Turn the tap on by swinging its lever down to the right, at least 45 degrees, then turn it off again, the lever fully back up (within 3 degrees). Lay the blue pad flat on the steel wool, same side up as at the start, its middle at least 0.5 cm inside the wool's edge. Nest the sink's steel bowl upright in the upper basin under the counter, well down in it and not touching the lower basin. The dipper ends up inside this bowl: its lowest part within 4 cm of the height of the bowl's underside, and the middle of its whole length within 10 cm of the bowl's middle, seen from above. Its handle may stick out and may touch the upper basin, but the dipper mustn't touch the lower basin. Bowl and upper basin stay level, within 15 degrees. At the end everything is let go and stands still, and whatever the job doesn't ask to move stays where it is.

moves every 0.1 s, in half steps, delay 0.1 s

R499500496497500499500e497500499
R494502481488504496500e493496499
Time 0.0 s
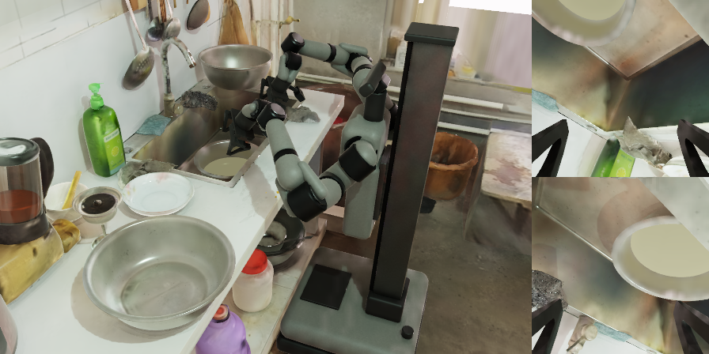C535 R497714668450585516520530407089e583685702 L469711602446581522519537409089e525697508

R488504460475508493500e487492494
R479502437464510491500e479488491
R471496421455514490500e473484487
R462494412450520488500e467478483
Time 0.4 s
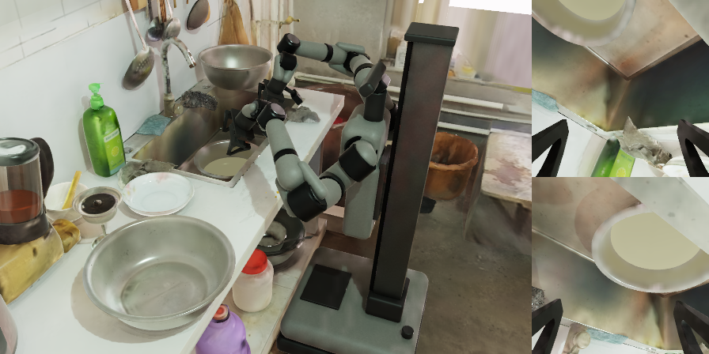C535 R494715660456590503515511402089e580683701 L469711602446581522519537409089e525697508

R454492406447524485500e463472478
R442490409447526487500e461466473
R428492417451532490500e461462468
R419496431457538494500e462458464
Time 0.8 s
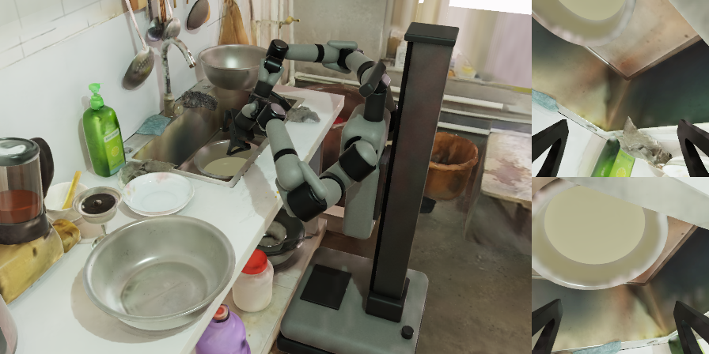C535 R482716642463589475492470405089e573677696 L469711602446581522519537409089e525697508

R408500453463544500500e464454458
R399502480470548506500e469450454
R396504514481548512500e472450451
R397500544493550520500e475450448
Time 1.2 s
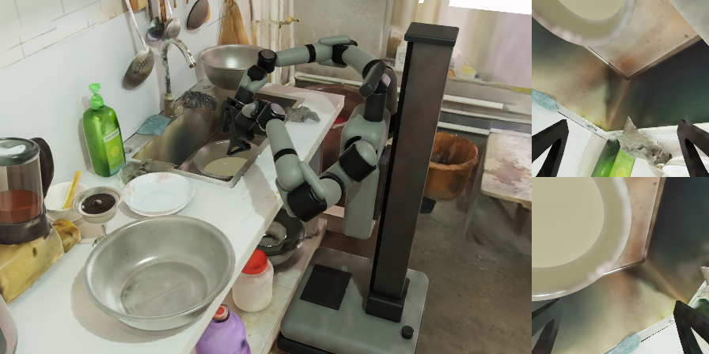C535 R465718638454583469467451419089e567669688 L469711602446581522519537409089e525697508

R401488570502548527500e481450447
R411472590509544533500e485452448
R421452603515540537500e491456450
R438438603519534538500e494462453
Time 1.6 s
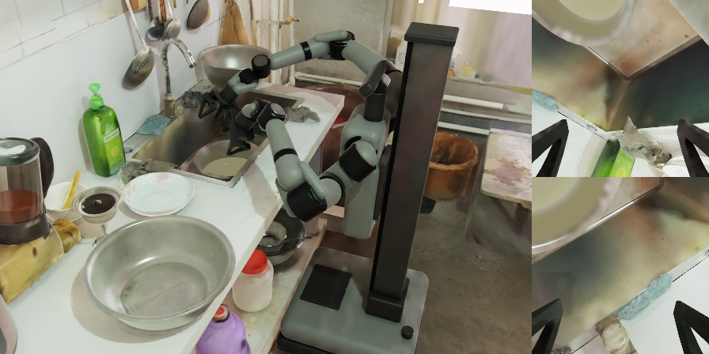C535 R447716656431572490452445432089e564660678 L469711602446581522519537409089e525697508

R453428592523528536500e496468458
R468428575521522530500e498474464
R478440554516514524500e498482473
R488462529508508514500e498490484
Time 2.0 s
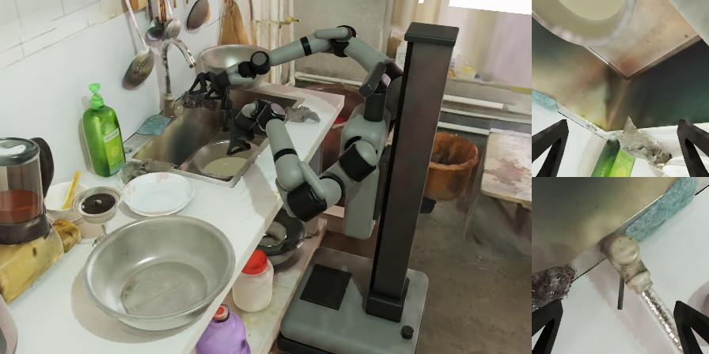C535 R438702676416552516453444432089e564654671 L469711602446581522519537409089e525697508

R495488509502504506500e497496493
R497502497
R499506496
R499504498
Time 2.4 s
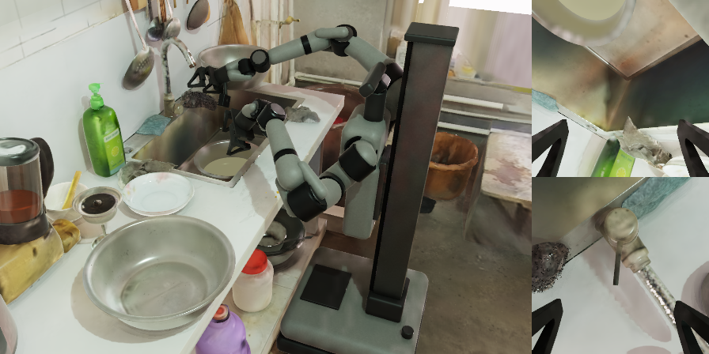C535 R437700677415550517453444432089e564653669 L469711602446581522519537409089e525697508

R500504500
R500504500
R499504498
R499504498
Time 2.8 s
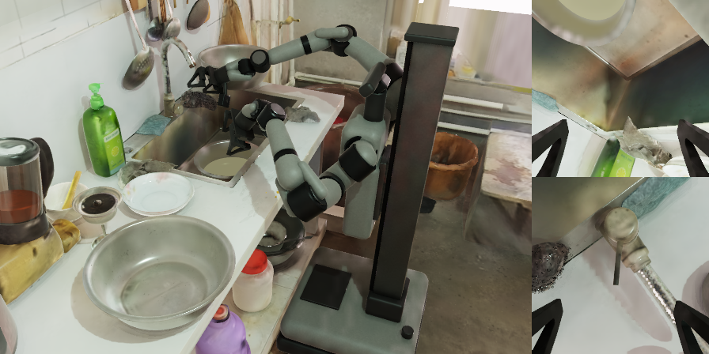C535 R437700677415550518453444432089e563653669 L469711602446581522519537409089e525697508

hold
hold
hold
R490506502500500500471
R480512504500498500471
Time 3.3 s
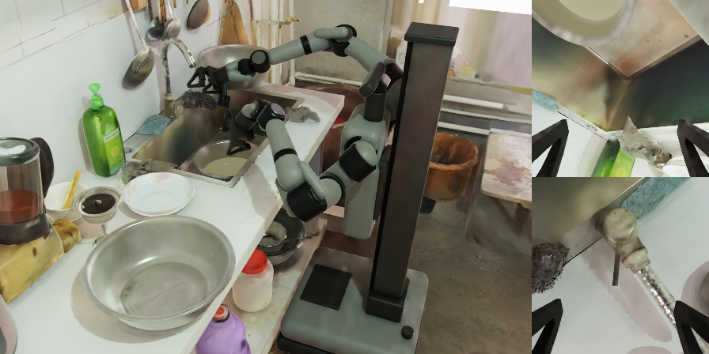C535 R436700677415549518453443432077e562654669 L469711602446581522519537409089e525697508

R470520506500498500460
R463522504500498500476
R459522499500498500473
R461524499502498499486
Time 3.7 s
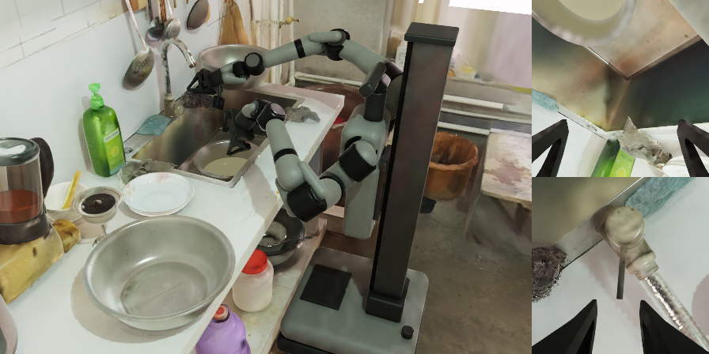C535 R430704680415549518453443433028e557658669 L469711602446581522519537409089e525697508

R466522501502498499488
R468520500
R472514500
R478514498
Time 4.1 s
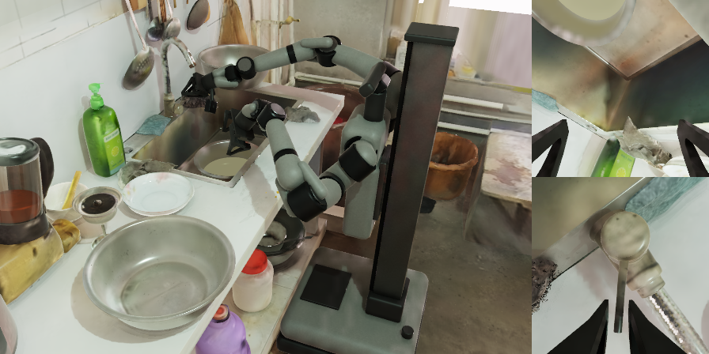C535 R424707681415549519453444432016e551662668 L469711602446581522519537409089e525697508

R490512502488504503500
R499512507478512504500
R504514516472516505500
R507516519472516505500
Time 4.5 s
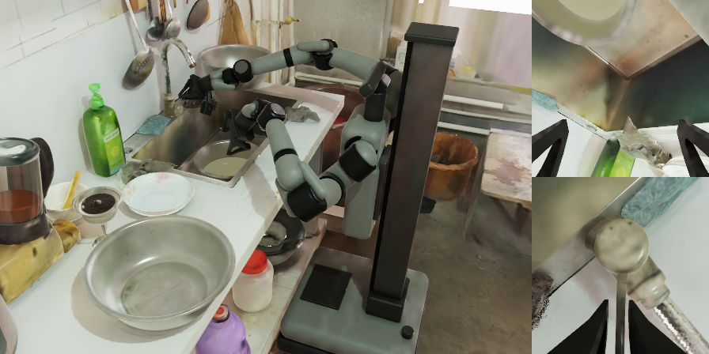C535 R422710681415549518451437440016e549665668 L469711602446581522519537409089e525697508

R507518519470518506500
R508522520470520506500
R507524519470520506500
R507526517469518504500
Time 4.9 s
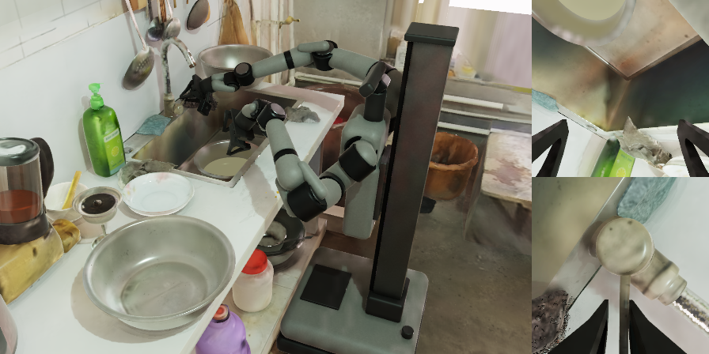C535 R423713683414549518448423463016e550667671 L469711602446581522519537409089e525697508

R505526513467518504500
R506528510467518504500
R506528509470518506500
R505526507474516504500
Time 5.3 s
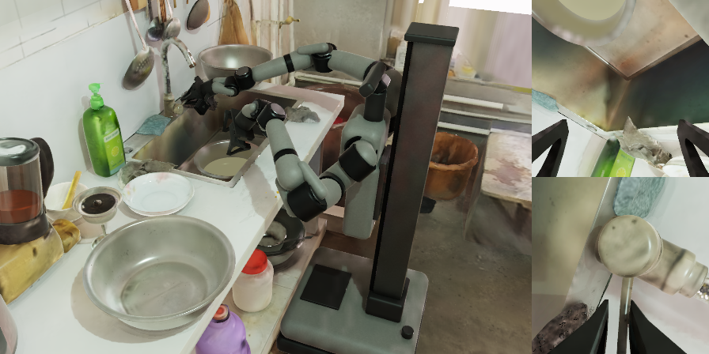C535 R423717685414548518449415487016e550670674 L469711602446581522519537409089e525697508

R503522503479512502500
R503520501477512503500
R503518501475514503500
R502520499475512503500
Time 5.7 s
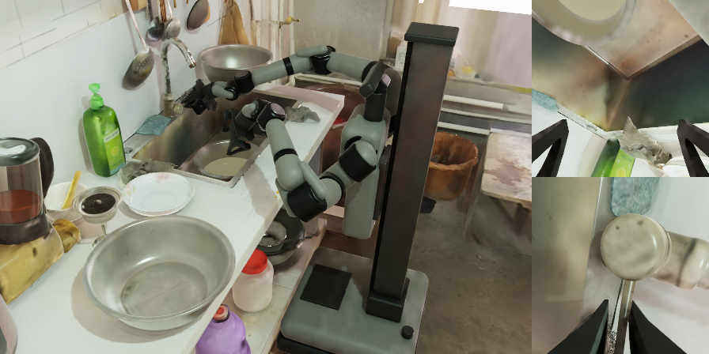C535 R424720685415549519452413506016e549673676 L469711602446581522519537409089e525697508

R502514499486506501500
R503510501
R503504501
R503504501
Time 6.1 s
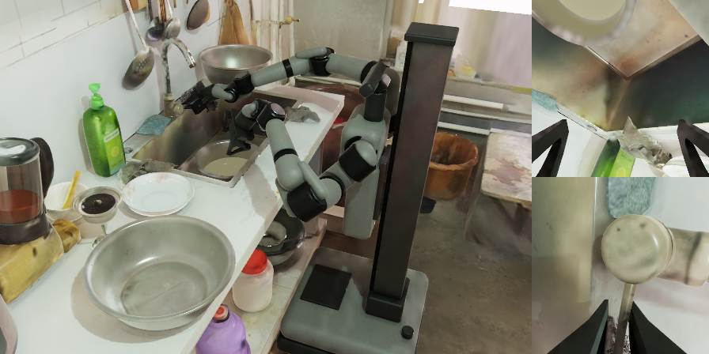C535 R423721685414548518453413512016e549674676 L469711602446581522519537409089e525697508

R503504501
R503504501
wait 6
R501490502516492496500
R501482502530484494500
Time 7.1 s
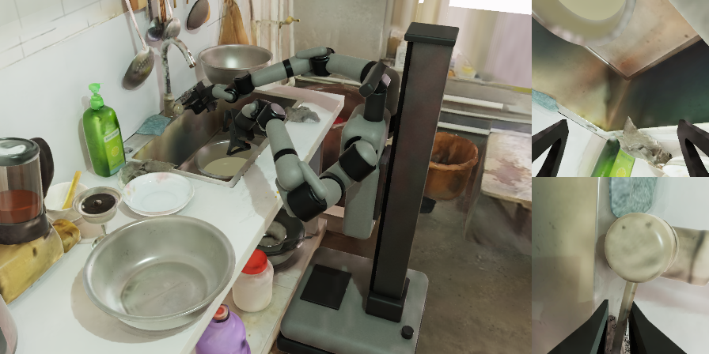C535 R424721685415549518452413510016e549674676 L469711602446581522519537409089e525697508

R498474501538478493500
R497472497536478494500
R497472499536480494500
R496470495536480494500
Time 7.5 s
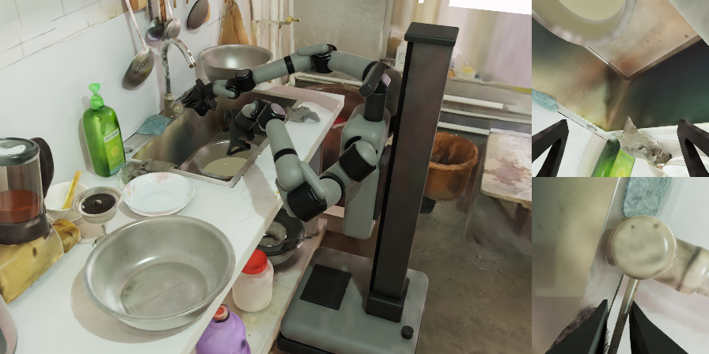C535 R424718685415550517448417482017e550670675 L469711602446581522519537409089e525697508

R493470494536480494500
R493470492536480494500
R493470488535480495500
R491470484535480497500
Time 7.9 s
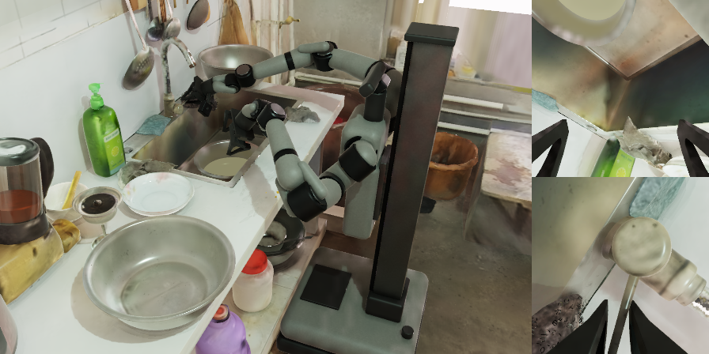C535 R424714684416551517447427457016e550667672 L469711602446581522519537409089e525697508

R489470483533480497500
R488470481533480496500
R489472478533480496500
R488474477533482496500
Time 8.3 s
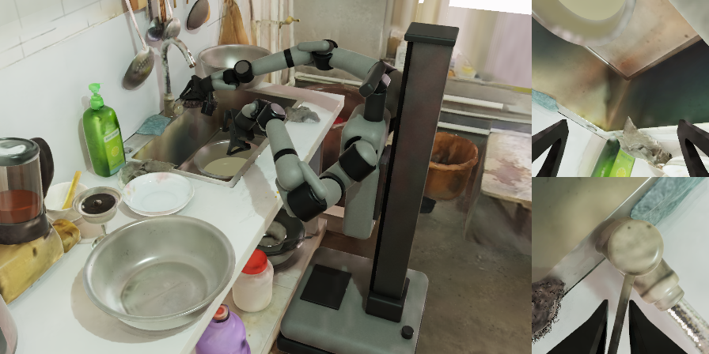C535 R423711682415551517450438439016e549665669 L469711602446581522519537409089e525697508

R489478478525486499500
R490482480517488500500
R495488487511492500500
R496490491507496501500
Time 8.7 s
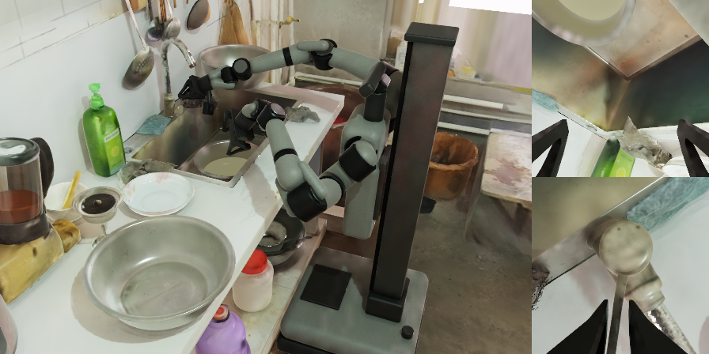C535 R422709680416551518454449428016e549664666 L469711602446581522519537409089e525697508

R502490495505496502509
R508490499503496501509
R527478493503498501516
R543466496503500503511
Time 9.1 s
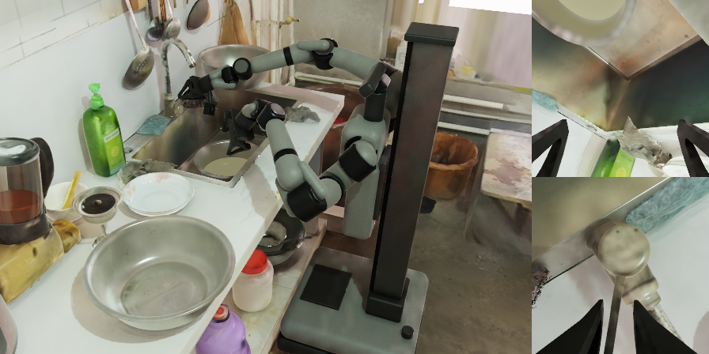C535 R424709679416551517455450426026e550662666 L469711602446581522519537409089e525697508

R564446492501500504517
R577434493501500504511
R550450501503502503507
R516468509
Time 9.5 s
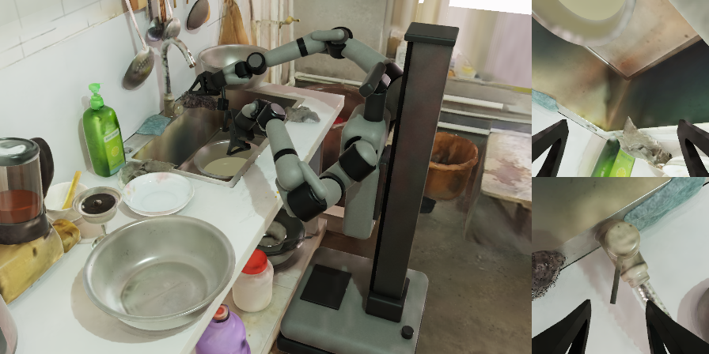C535 R437700676415550516456449426044e561654668 L469711602446581522519537409089e525697508

R499494503
hold
hold
R499496503
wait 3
R499506487491504499508
R499512477482506499508
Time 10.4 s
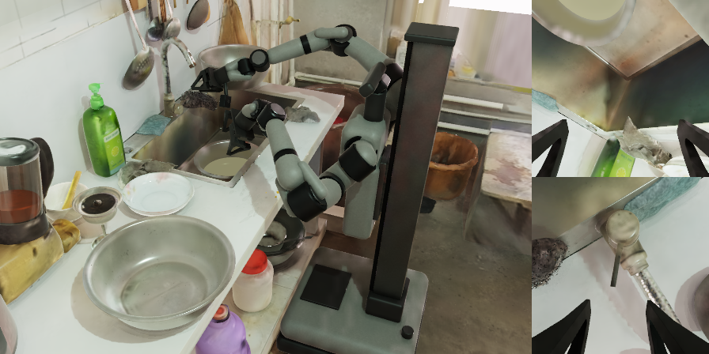C535 R437700677415550518455449427045e563653668 L469711602446581522519537409089e525697508

R496518463474508495512
R494522453470510495508
R491526452468512496512
R488532449465510494509
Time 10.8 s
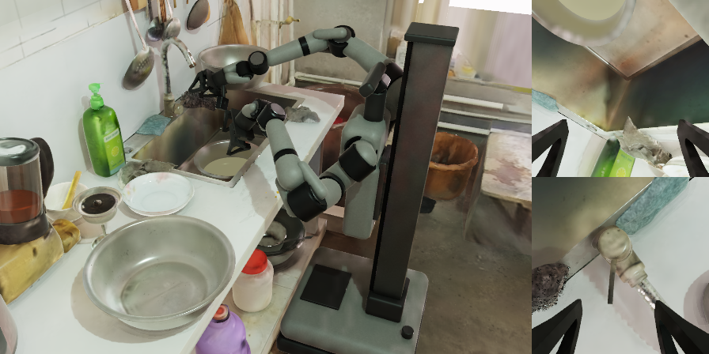C535 R436703671418555515447437443061e561654669 L469711602446581522519537409089e525697508

R484536448465510494513
R481538452465510494508
R475540454467510494512
R470540456468512496509
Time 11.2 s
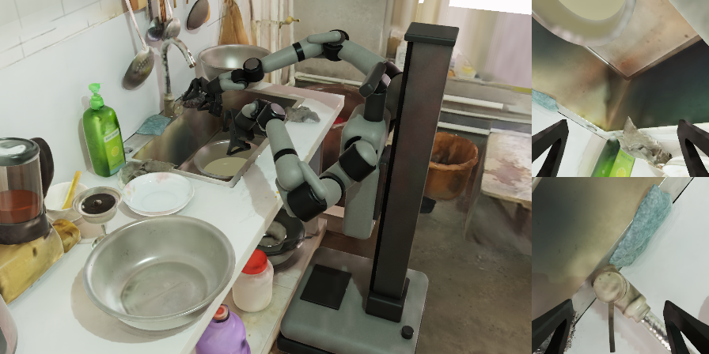C535 R433710662421560508442429461074e556658669 L469711602446581522519537409089e525697508

R459540463468512496513
R455544462467512494508
R447546470470510495507
R448544473475508497500
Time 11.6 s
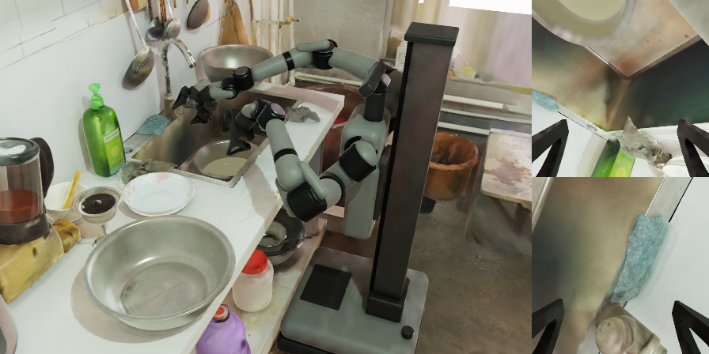C535 R423718656423564501437424485088e547667668 L469711602446581522519537409089e525697508

R463532483484504498500
R468522485490500497500
R467512492493500499500
R468508496
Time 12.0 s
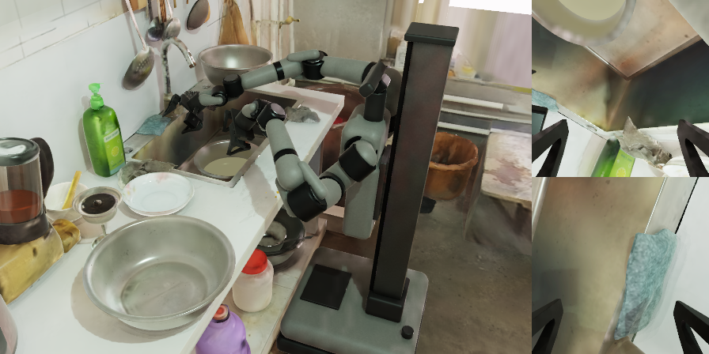C535 R417723654424565498435424493089e540673665 L469711602446581522519537409089e525697508

R477512492496500500500
R482510492
R483504496
R483502500
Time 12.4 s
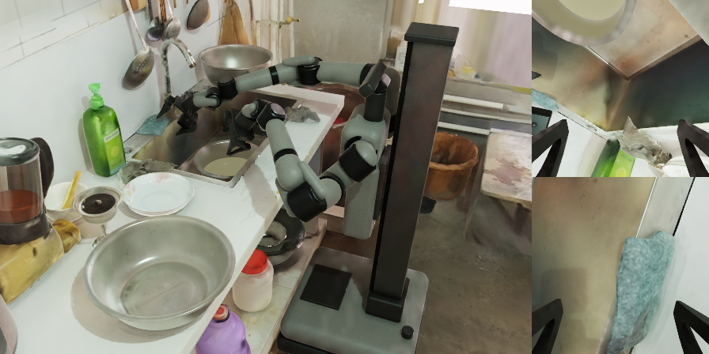C535 R412725654424565497435424496089e536677661 L469711602446581522519537409089e525697508

R485502500
R484504498
R485504495
R491502495
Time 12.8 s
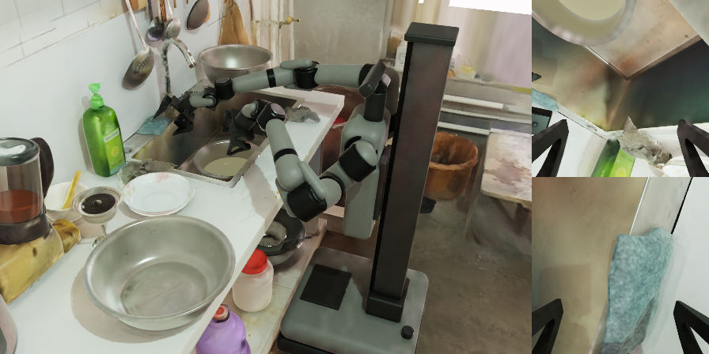C535 R409726655424565497435424496089e534679659 L469711602446581522519537409089e525697508

R498500494
R499498496
R499496498
R499496498
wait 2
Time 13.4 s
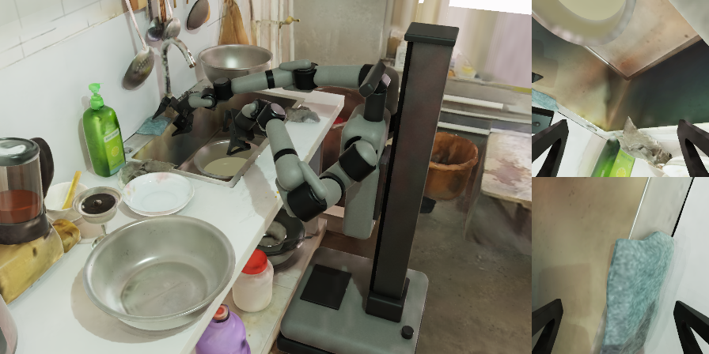C535 R409726655424565497435424495089e534679658 L469711602446581522519537409089e525697508

hold
hold
R496516501
R493532503
R496538501
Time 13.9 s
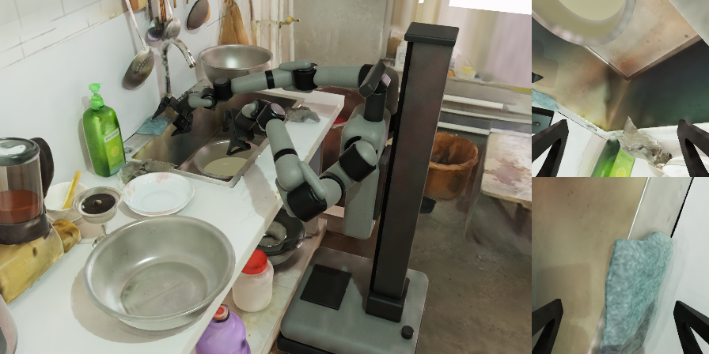C535 R408727655424565497435424495089e533680657 L469711602446581522519537409089e525697508

R498532494
R501522493
R504520494
R507520497
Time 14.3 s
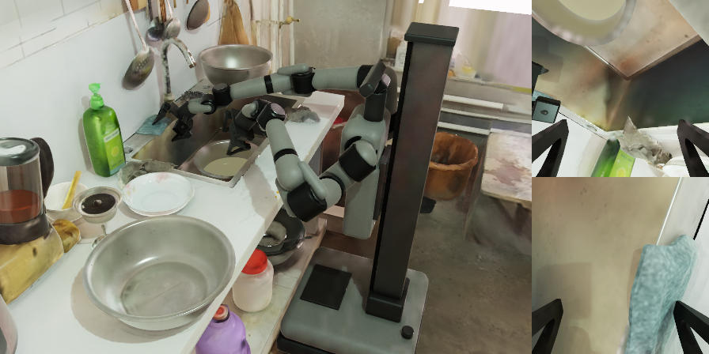C535 R408732655424565496435424495089e532683657 L469711602446581522519537409089e525697508

R510518498
R512514502
R512510502
R510500503
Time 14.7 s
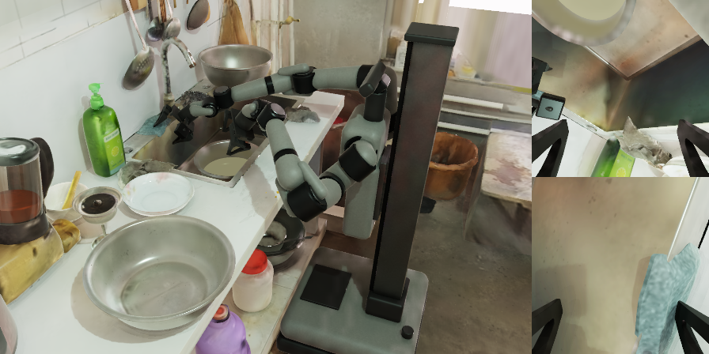C535 R409734653423564496436423495090e533683659 L469711602446581522519537409089e525697508

R510490503
R510494503
R510500503
R512506502
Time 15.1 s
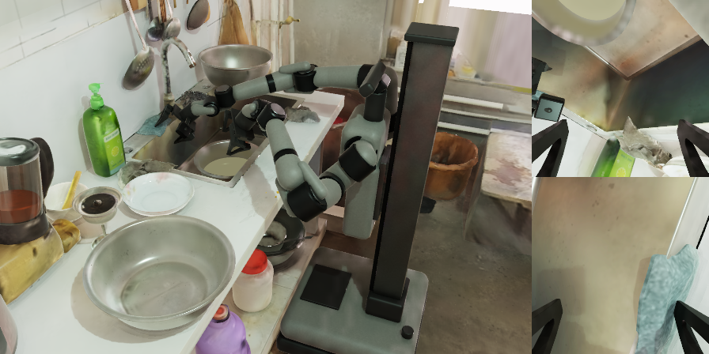C535 R410733653424565496436424495090e534682660 L469711602446581522519537409089e525697508

R513506501
R515506500
R512504502
R506504504
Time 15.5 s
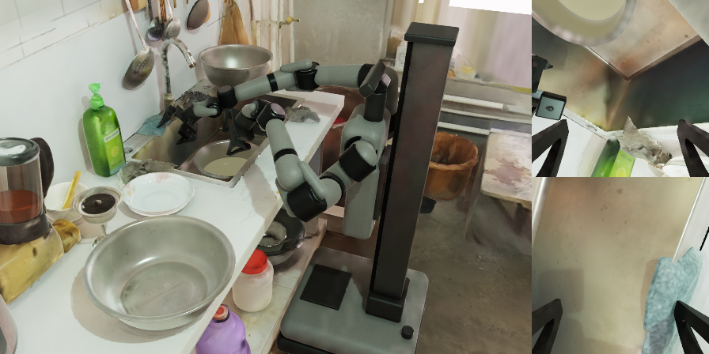C535 R413733652424565496435424495090e536681662 L469711602446581522519537409089e525697508

R502504506
R502504506
R502504506
R502502506
R502502506
R502502506
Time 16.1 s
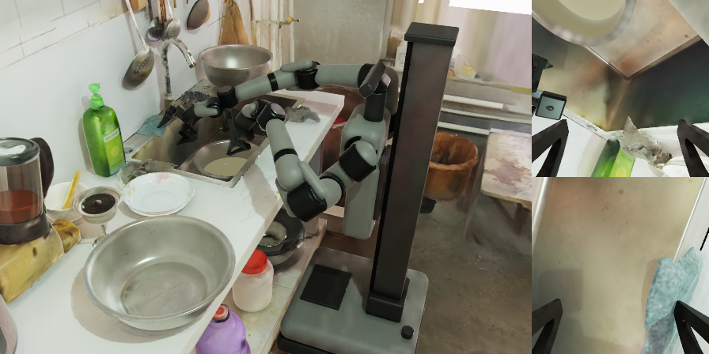C535 R413733652424565496435424495090e536680662 L469711602446581522519537409089e525697508

R501502504
hold
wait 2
R500496500499502498500
R502488499498504501500
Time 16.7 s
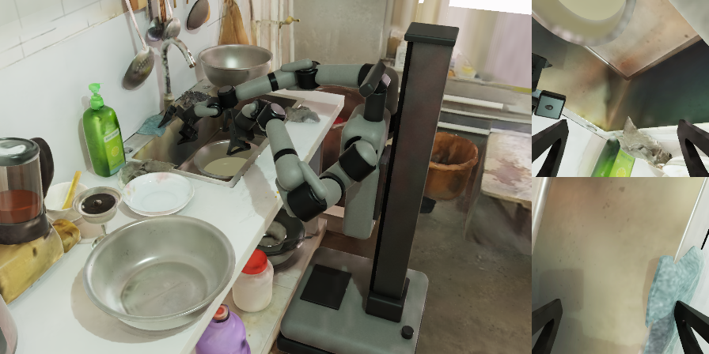C535 R413733653424565496435424495090e536680662 L469711602446581522519537409089e525697508

R496482500499508498500
R489476500500512496500
R474480500500516496500
R459484495499516496500
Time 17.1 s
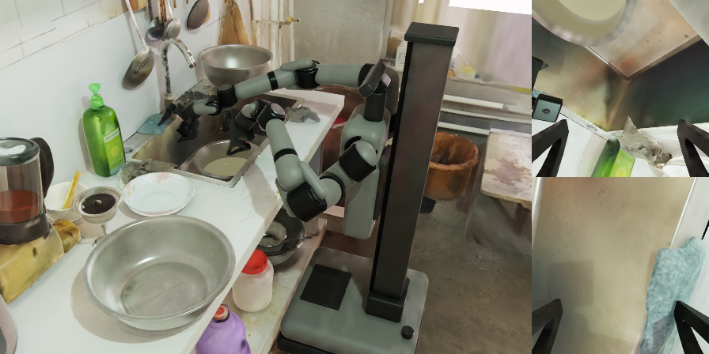C535 R412732655426567503433426501090e535680660 L469711602446581522519537409089e525697508

R465500493499510498500
R477518486499504498500
R491522484
R500514483
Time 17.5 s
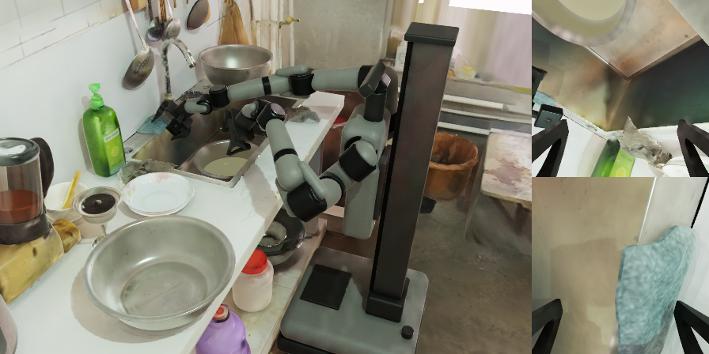C535 R407732657427568509433426506090e531682652 L469711602446581522519537409089e525697508

R503508486
R504510490
R506510493
R508510493499498503500
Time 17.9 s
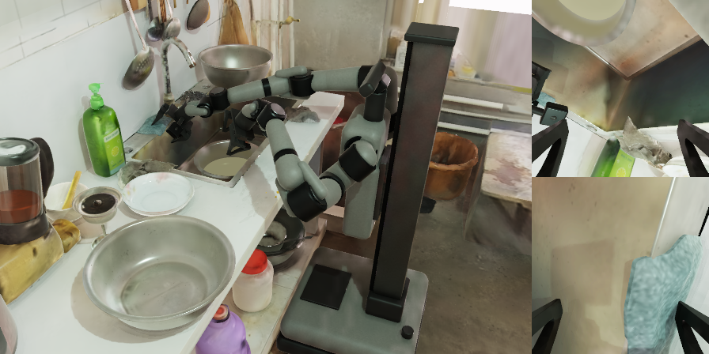C535 R407733655426567509433426506090e531683652 L469711602446581522519537409089e525697508

R508508493
R508508493
R508504493498500501500
R507500491
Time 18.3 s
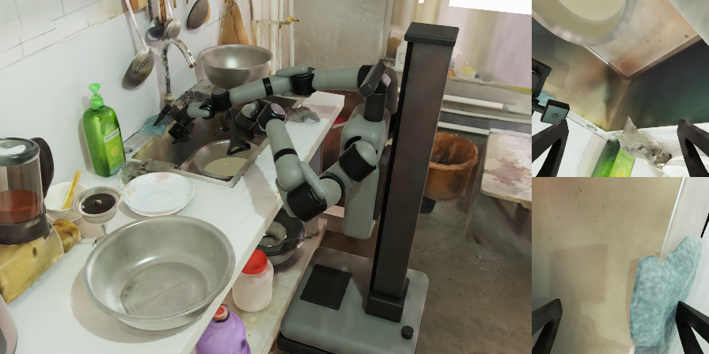C535 R409734655425566508435424506090e532682655 L469711602446581522519537409089e525697508

R507498491501498502500
R505494491
R506494493
R506494493
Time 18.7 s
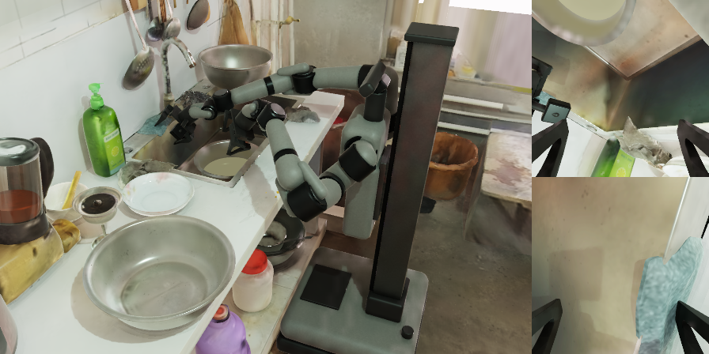C535 R410733654425565508435424506090e533681657 L469711602446581522519537409089e525697508

R508498493
R506500493
R508502493
R509502490
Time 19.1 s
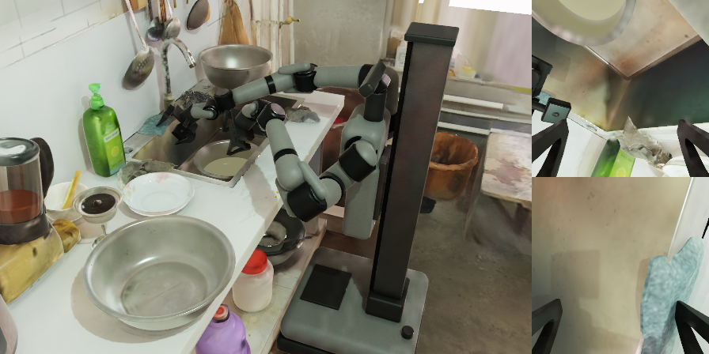C535 R412733653425565508435424505090e534681658 L469711602446581522519537409089e525697508

R506500493
R501500493
R500500494
R500500496
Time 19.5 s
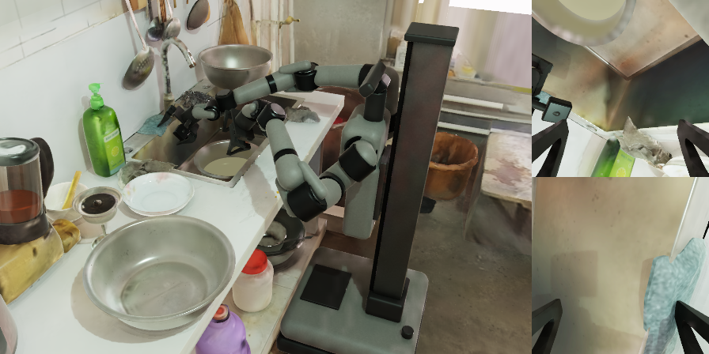C535 R413733653425565508435424505090e534680659 L469711602446581522519537409089e525697508

R500500496
R500500496
R500500496
R500500496
R499500496
hold
R499492498
R501486502
R495482515
R489480530
R486486545
R485492549
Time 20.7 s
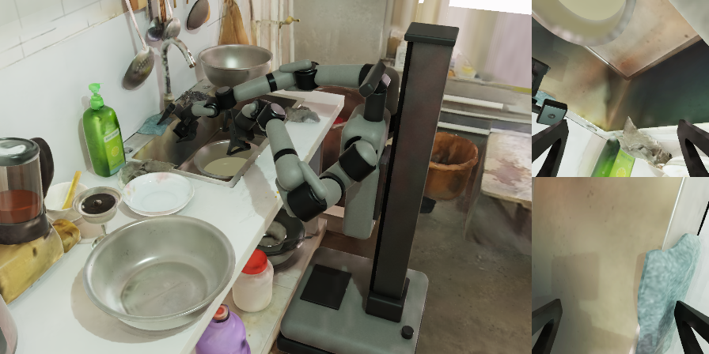C535 R412731656425565507435424505090e534680659 L469711602446581522519537409089e525697508

R489508526
R491512510
R490514487
R491514482
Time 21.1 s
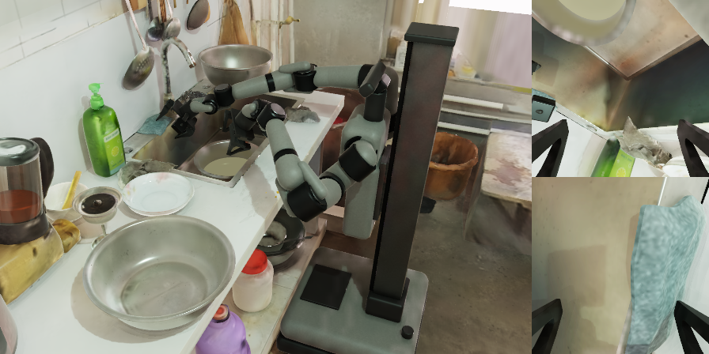C535 R410732661424565508435424505090e534681658 L469711602446581522519537409089e525697508

R493510471
R492504464
R494502470
R501502470
